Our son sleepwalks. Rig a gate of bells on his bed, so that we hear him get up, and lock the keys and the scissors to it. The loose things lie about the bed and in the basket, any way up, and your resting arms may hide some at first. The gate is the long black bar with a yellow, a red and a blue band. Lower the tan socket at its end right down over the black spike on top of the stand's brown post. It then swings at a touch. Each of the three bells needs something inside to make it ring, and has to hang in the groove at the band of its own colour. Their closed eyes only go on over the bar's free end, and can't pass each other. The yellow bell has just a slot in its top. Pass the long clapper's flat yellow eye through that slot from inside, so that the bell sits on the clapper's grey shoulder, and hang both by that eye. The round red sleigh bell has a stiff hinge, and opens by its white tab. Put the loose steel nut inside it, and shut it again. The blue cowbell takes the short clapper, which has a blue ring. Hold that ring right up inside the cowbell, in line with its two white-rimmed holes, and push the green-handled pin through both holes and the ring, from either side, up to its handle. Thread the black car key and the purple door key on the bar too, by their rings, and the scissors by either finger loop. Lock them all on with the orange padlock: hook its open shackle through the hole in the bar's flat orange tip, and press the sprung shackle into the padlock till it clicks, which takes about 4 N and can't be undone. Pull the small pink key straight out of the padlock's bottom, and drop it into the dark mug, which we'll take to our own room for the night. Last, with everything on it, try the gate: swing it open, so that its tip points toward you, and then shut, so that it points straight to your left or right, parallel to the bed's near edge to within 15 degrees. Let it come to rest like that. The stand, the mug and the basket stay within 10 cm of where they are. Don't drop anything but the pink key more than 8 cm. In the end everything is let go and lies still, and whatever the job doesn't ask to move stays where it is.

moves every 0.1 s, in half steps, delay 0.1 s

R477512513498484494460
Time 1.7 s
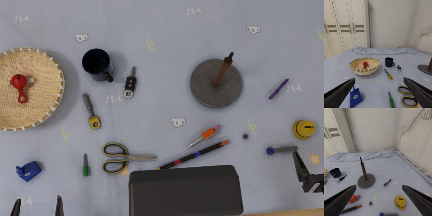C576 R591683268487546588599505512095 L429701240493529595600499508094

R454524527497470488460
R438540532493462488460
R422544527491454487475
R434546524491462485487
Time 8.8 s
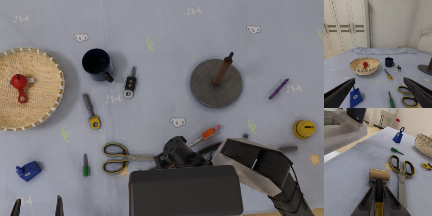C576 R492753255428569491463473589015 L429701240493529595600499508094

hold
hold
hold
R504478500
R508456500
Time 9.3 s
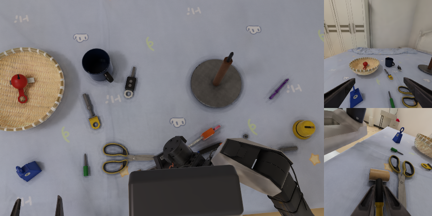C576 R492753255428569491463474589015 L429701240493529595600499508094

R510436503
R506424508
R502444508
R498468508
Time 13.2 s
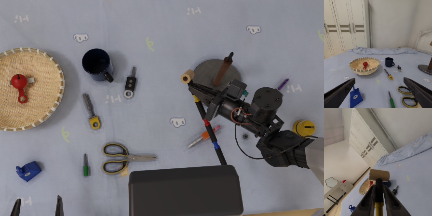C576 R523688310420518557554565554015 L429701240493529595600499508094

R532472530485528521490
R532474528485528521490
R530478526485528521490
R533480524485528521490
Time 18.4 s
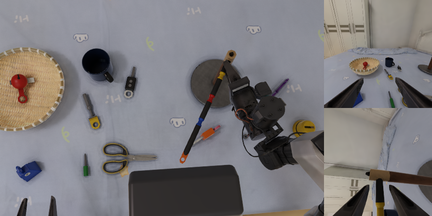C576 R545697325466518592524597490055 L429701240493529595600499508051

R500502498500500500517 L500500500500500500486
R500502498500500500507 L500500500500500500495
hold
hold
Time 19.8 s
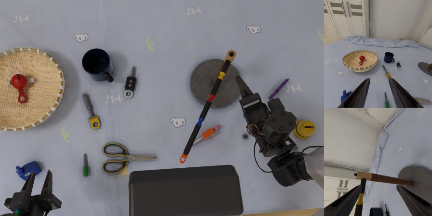C576 R558707314475535590539589477071 L431700259498553585599491508037

R547530485489508479500 L516544563470498498500
R549534483487508479500 L518548563472498502500
R549534481487508479500 L520552565472498502500
R551530481487508479500 L518556563472494504500
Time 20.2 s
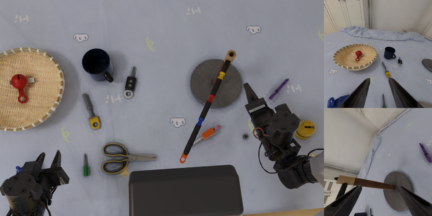C576 R567714311485546588550580467071 L434707271496566575599492512037

R551530481487508479500 L516558563473492508500
R553526481489508479500 L518560559473492508500
R551526479487508479500 L517560557475492509500
R553526477485508479500 L514560559475490509500
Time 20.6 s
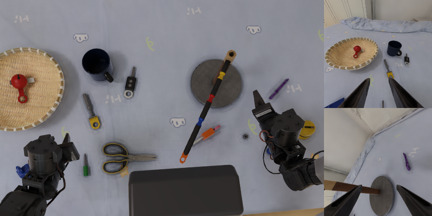C576 R576721307497555583559568457071 L436715283487575565598499520037

R551522479487508481500 L515560557477490509500
R553520479487510479500 L515562557479490509500
R551520477487508479500 L513564557479488509500
R549520477487508479500 L513562557481488509500
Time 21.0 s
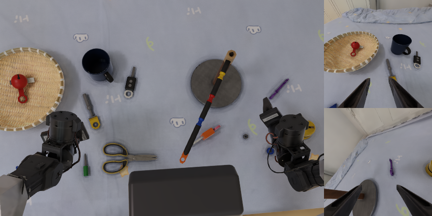C576 R586726303509563577565555448071 L437725294478582554595507529037

R549520477487508479500 L512560559484490507500
R549520477485508479500 L514560559486492505500
R549520477485508481500 L512558559488490503500
R547520479485508481500 L513560557490492503500
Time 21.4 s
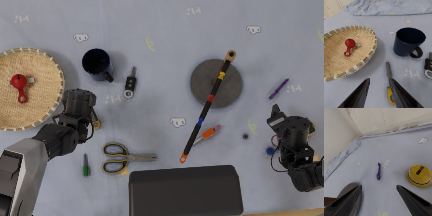C576 R594730299520567571569542441071 L439732304472584546593512534037

R547520479485506479500 L512560559492494504500
R543522479483506479500 L511560557494494504500
R547524477481508479500 L506542532496496502500
R545524479483508479500 L500526508
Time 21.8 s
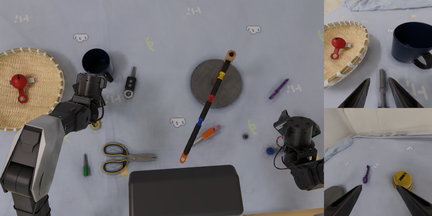C576 R603733295533570563571526434071 L442741315470585542592514537037

R541520484485508481500 L498510498
R523514489491504489500
R519512491493502492500
R521510491493502490500
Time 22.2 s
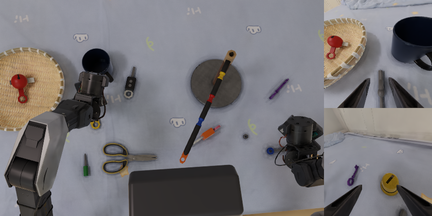C576 R609737292542571556570513430071 L442743316469586542592515538037

R523510489491504489500
R519508491493504492500
R514506493494502492500
R514506495494502494500
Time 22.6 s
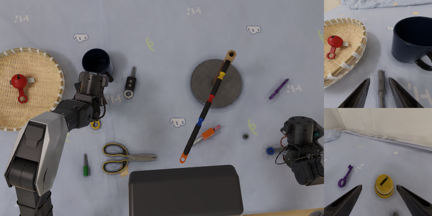C576 R613738290548571551569505428071 L442743316469586541591515538037

R514508493494502494500
R514506493494502494500
R508504496
R504502498
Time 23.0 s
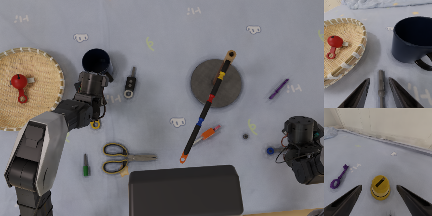C576 R615739289551571549569500427071 L442743316469586541591515538037

hold
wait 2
R510514507 L496516506
R513526509 L495528510502500502500
R514536507 L493536510
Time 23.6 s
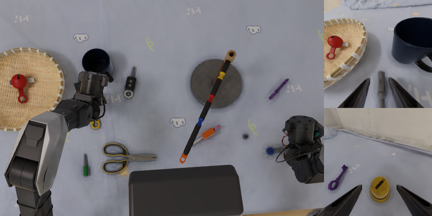C576 R616741291552570549569501427071 L441744317469585543591514539037

R512534503496500498500 L496536504
R510526503 L496528504
R508522500 L496522502
R506518502 L498518504
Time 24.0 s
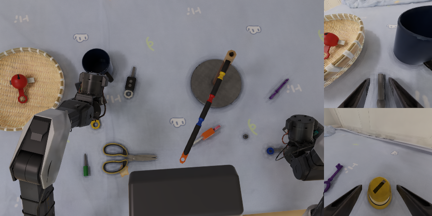C576 R618746292553570549569499427071 L440749318468585542591515539037

R506518502 L498518504
R506516502 L498518504
R506516502 L496518504
R504512502 L498512502
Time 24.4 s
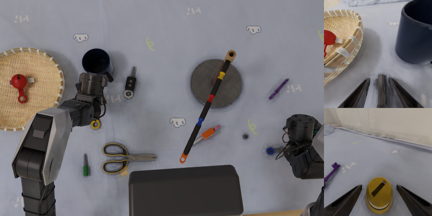C576 R619748292553570549569499427071 L440752319468585542591515539037

R502506500 L500508500
hold
hold
hold
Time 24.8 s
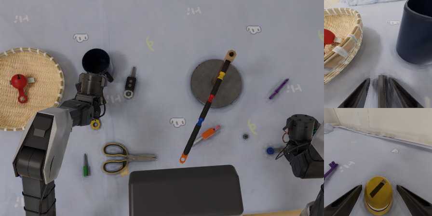C576 R620749292553570548569498427071 L439753319468585542591515539037

hold
R500500502502500500460 L502502500502502500464
R500500502502500500460 L502500500502500500464
R498502498500500500460 L500500498500500500478
R498502498498500500460 L500500500500500500489
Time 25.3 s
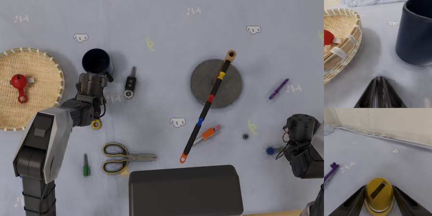C576 R620749293552570549569499427048 L440753319468584543591515538012

R500502498498500500460 L500500500500500500489
R500502498498500500460 L500500500500500500489
L500500500
hold
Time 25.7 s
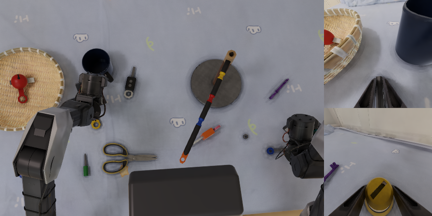C576 R620749293553570549569499427048 L440753319468584543591515538012

hold
hold
R496478496 L502478496
R494456492 L504454494
R490438495 L506436496
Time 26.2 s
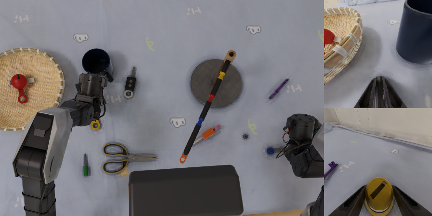C576 R619748289553573544569494427048 L439751317468586540591517538012

R489424509512500501490 L508426502
R493442516514500501490 L506450504
R497466514512500501490 L504474506
R499484512508500500490 L502490504
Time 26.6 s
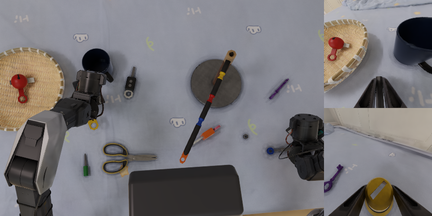C576 R618740290552571547569497427048 L440742317468585542591516538012

R500490508 L502496504
R500490508 L504496504
R500490508 L502496504
R500492508
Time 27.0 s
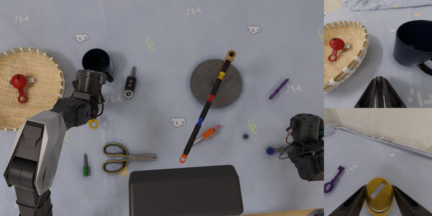C576 R618739290552571547569497427048 L440742317468585542591515538012

R500496504
hold
hold
hold
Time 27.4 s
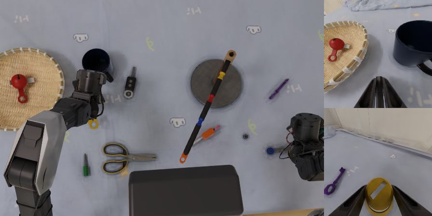C576 R618738291552570548569499427048 L440742317468585542591515538012

hold
R481478489 L516498497496494492490
R463458478 L530496496493488484490
R451442479502496502490 L540496498493488480490
R444444505502484506490 L542498497493488480490
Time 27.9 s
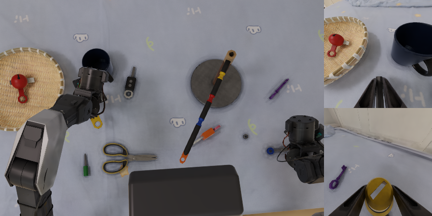C576 R613733286553571546568497427048 L445741317473588538589508545012

R436452526500474508490 L544498495491488477490
R442462533500474508490 L540498494491490479490
R444470537498472508490 L544498497493488480490
R441474541498470508490 L550498495491484475490
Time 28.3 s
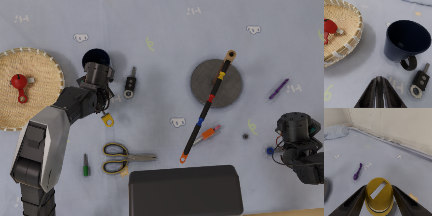C576 R603727291542574552578499438048 L451740316482593532585499552012

R452478537500476508490 L546498497493490480490
R452478535498474508490 L546496497493490480490
R446474537498470508490 L553494493491486475490
R454476531500476506490 L546494497493490482490
